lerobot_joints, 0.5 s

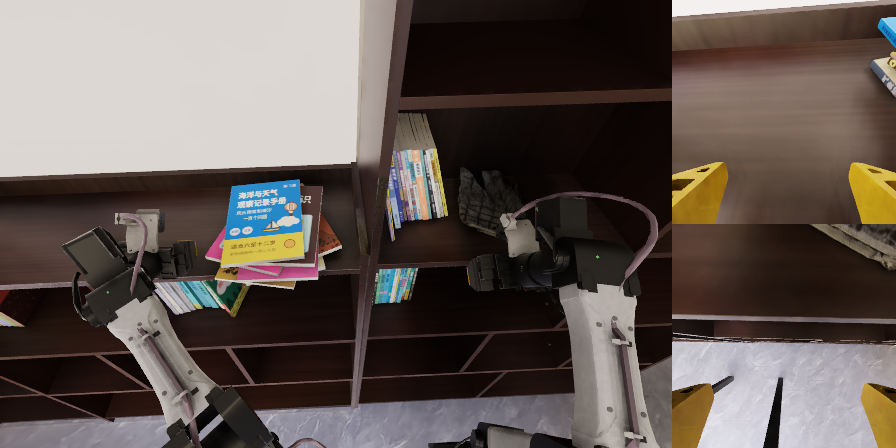R joints -12 76 98 -83 -6 -11, 278 -257 31, 49 1 -87, 3 -100 0, 94. L joints 43 85 91 -41 35 26, 364 425 62, 88 3 -48, 1 -100 -6, 76. Camera -69 74 597, 66 -1 -75, -4 -100 -3
{"right_j1.pos": -11.6, "right_j2.pos": 76.3, "right_j3.pos": 97.8, "right_j4.pos": -82.7, "right_j5.pos": -5.8, "right_j6.pos": -11.3, "right_grip.pos": 100, "left_j1.pos": 42.6, "left_j2.pos": 85.4, "left_j3.pos": 90.6, "left_j4.pos": -41.3, "left_j5.pos": 35.0, "left_j6.pos": 26.0, "left_grip.pos": 81}

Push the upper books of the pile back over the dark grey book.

{"right_j1.pos": -11.6, "right_j2.pos": 76.3, "right_j3.pos": 97.8, "right_j4.pos": -82.7, "right_j5.pos": -5.8, "right_j6.pos": -11.3, "right_grip.pos": 100, "left_j1.pos": 33.2, "left_j2.pos": 96.5, "left_j3.pos": 88.2, "left_j4.pos": -21.0, "left_j5.pos": 30.3, "left_j6.pos": 14.4, "left_grip.pos": 80}
